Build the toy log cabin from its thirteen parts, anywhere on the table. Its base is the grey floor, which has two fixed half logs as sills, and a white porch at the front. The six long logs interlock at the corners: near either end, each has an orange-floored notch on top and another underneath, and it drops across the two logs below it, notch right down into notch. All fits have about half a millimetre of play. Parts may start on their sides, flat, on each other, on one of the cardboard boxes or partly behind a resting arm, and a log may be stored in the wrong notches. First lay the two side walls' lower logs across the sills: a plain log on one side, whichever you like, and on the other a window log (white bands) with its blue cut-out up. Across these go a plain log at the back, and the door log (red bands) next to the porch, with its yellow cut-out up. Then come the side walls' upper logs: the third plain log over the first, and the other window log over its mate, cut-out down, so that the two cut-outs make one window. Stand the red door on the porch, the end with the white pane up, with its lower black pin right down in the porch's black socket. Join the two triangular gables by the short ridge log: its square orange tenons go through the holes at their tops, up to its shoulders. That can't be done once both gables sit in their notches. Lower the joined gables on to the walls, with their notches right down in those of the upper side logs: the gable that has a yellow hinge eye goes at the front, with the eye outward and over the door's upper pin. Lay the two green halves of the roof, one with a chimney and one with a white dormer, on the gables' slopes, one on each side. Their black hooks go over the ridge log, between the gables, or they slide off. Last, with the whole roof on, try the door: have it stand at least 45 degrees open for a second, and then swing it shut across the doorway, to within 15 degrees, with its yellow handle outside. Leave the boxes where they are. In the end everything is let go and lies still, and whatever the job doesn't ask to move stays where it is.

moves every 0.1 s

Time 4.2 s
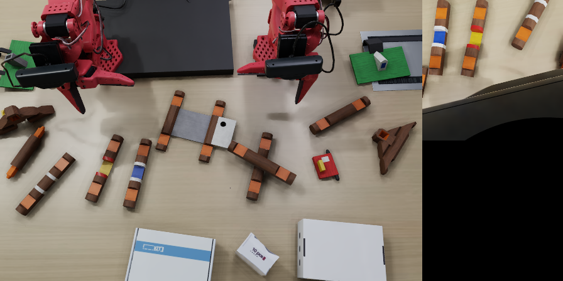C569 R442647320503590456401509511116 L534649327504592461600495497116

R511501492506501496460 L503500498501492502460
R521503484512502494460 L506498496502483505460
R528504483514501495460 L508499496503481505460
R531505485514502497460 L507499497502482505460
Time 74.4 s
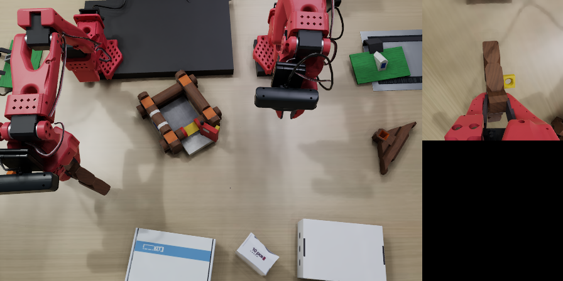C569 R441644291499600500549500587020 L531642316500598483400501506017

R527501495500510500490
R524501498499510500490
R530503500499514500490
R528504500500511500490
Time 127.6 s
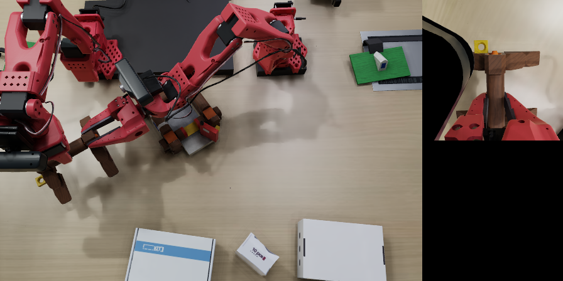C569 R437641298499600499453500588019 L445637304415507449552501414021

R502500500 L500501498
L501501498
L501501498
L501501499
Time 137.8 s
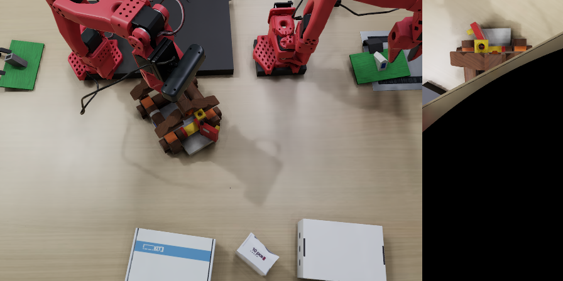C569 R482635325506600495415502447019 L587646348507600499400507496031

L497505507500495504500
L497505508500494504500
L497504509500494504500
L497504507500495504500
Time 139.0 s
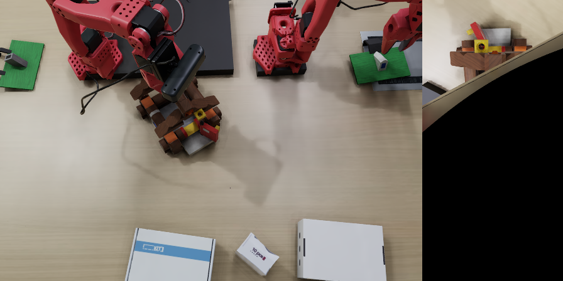C569 R482635325506600495415502447019 L586648354499600500402499483031

L499502500
hold
hold
hold
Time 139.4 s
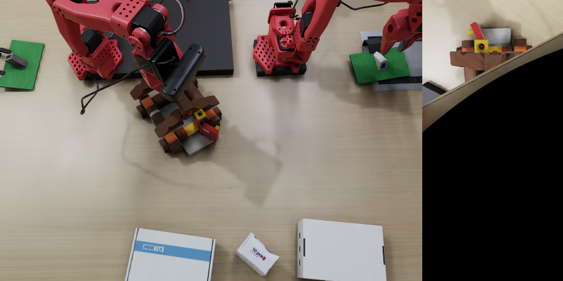C569 R482635325506600495415502447019 L585648354498600500402499482031

hold
R501503497499500499490 L499512500
R501505494499501498490 L499522500500499501500
R499505495 L498518500
R499508498 L497515500
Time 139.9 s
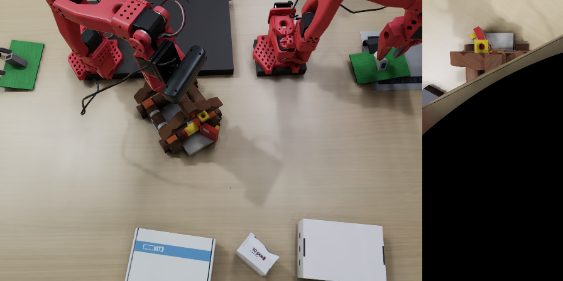C569 R483637324509599493416504446019 L586653354498600500402498481031

R499512499 L499516500
R499510499 L497514500
R498509499 L496512500
R498510499 L494511499500500503500
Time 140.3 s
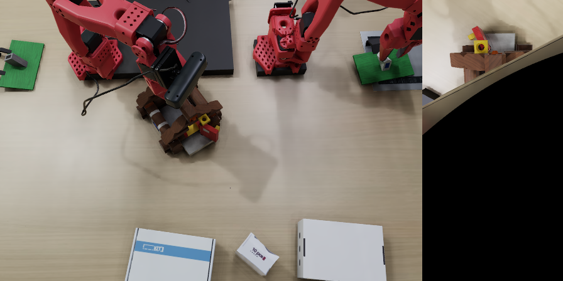C569 R484640324509599493416504445019 L588654354503600500402503481031

R497510500501500502490 L493510499500501504500
R497510500502500503490 L492510499500501504500
R497510500 L497503499
R498510499 L497503499
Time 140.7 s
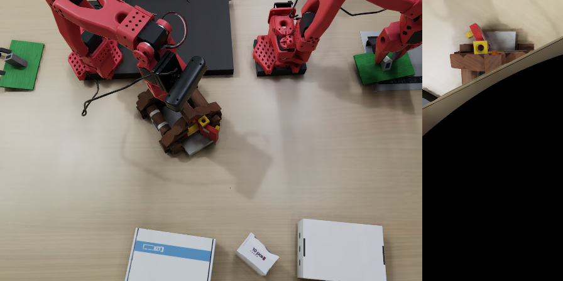C569 R483643325509599493417504445019 L586657354500600500402500480031

R498510499 L497503500
R497507500 L498502500
R497505500 L498502500
R498504499 L498502500
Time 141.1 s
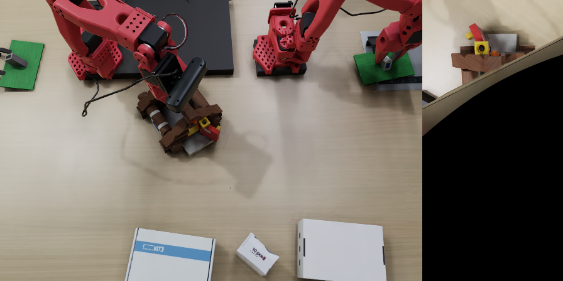C569 R484643324510599493417504445019 L586657354501600500402501480031

R498504499 L498501500
R498504499 L498501500
R498503500
R498503500
R498502500
R499502500
R499502500
R499502500
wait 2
R500492499499501499490
R501482499499500498490
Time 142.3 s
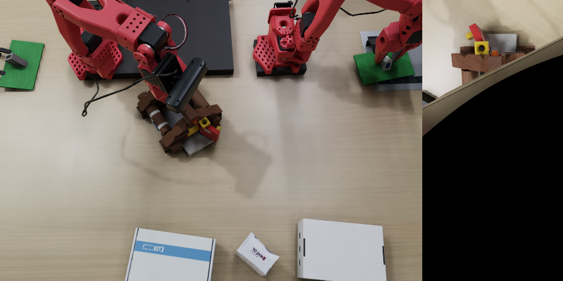C569 R484643324510599493417504445019 L586657354501600500402501480031

R501483499
R503486500498499497490
R503490500498498497490
R504491500498498497490
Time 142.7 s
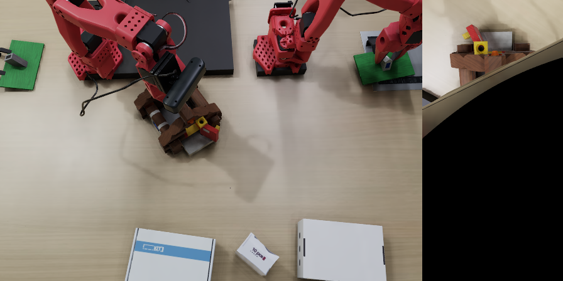C569 R482641324507600494416503446019 L586657354501600500402501480031

R504492501498499497490
R503493501498499497490
R503493501498499497490
R503494501
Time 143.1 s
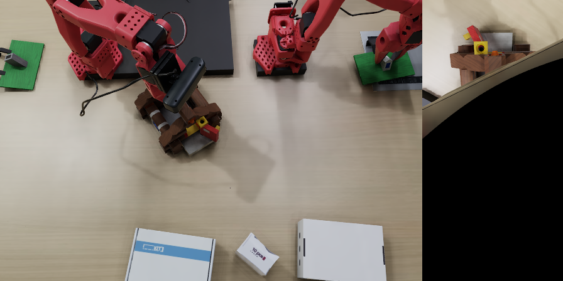C569 R483641324507600494416503446019 L586657354501600500402501480031

R502494500
R502495500
R501497500
hold
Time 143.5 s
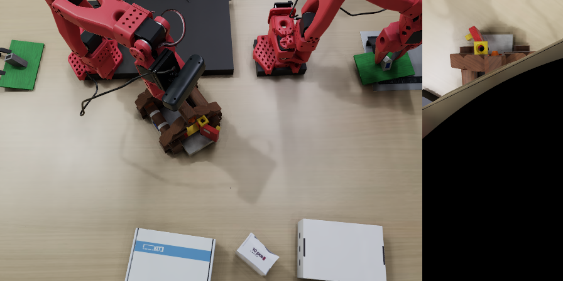C569 R483640324509599493416504446019 L586657354501600500402501480031

hold
hold
hold
R500502502
R501504505501500501490
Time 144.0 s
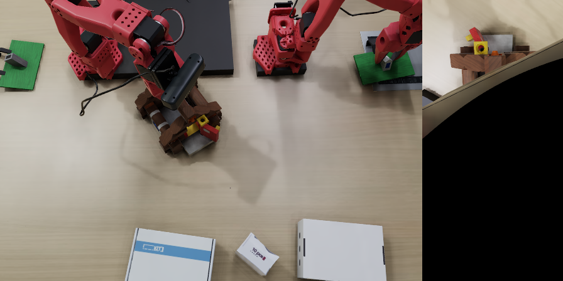C569 R483640324509599493416504446019 L586657354501600500402501480031

R500505504
R500503503
R499503501
R500502501
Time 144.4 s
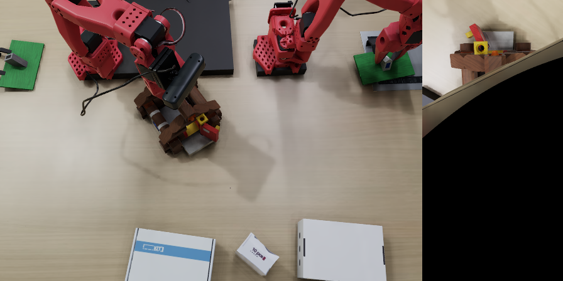C569 R483640324508599494416503445019 L586657354501600500402501480031

R500502501
R500502501
R500502501
hold
hold
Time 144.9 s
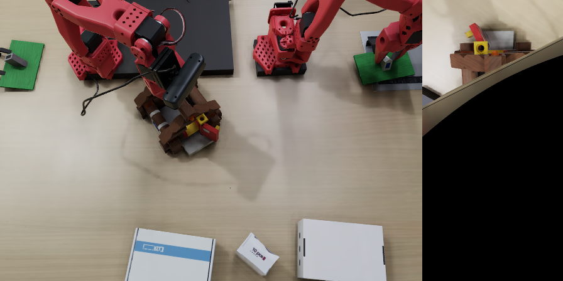C569 R483640325508599494416503445019 L586657354501600500402501480031

hold
R499504498
R498507497501501501490
R498505497
R499506498
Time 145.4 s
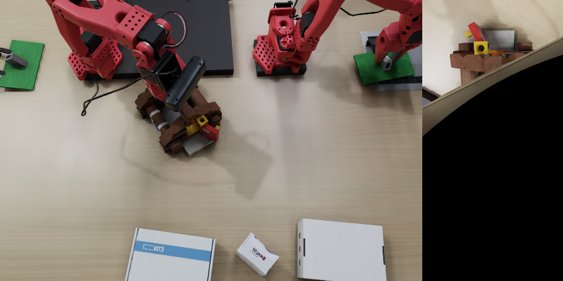C569 R483642325508599494416503445019 L586657354501600500402501480031

R500506499
R499507499
R499508499
R498506499
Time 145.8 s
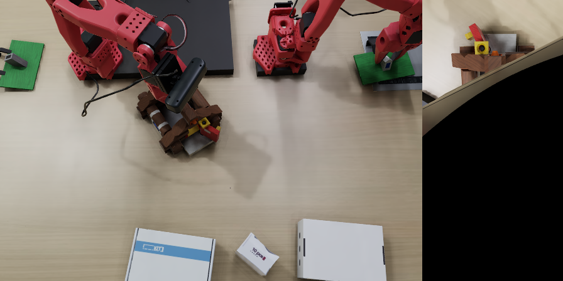C569 R484643324510599493416504445019 L586657354501600500402501480031

R498504500
R498504500
R498504499
R498504500
R498504500
R498504500
